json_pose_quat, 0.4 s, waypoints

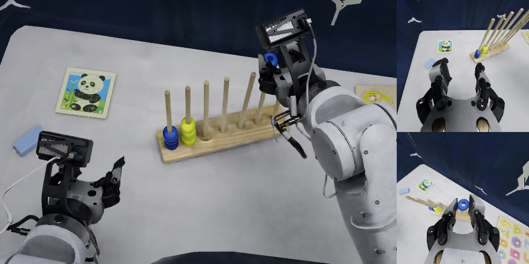R 620 -50 248, 77 45 -46, 51 -86 2, 25. L 428 206 202, 88 -7 -47, -8 -100 0, 58. Camera 151 18 988, 40 4 -92, 10 -99 0
{"right": {"position": [0.620, -0.050, 0.248], "rotation": [0.132, -0.822, -0.232, -0.503], "gripper": 0.025}, "left": {"position": [0.428, 0.206, 0.202], "rotation": [0.022, 0.856, -0.034, 0.515], "gripper": 0.058}}

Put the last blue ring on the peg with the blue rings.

{"right": {"position": [0.588, 0.022, 0.261], "rotation": [0.121, -0.790, -0.217, -0.561], "gripper": 0.014}, "left": {"position": [0.428, 0.206, 0.203], "rotation": [0.023, 0.856, -0.034, 0.515]}}
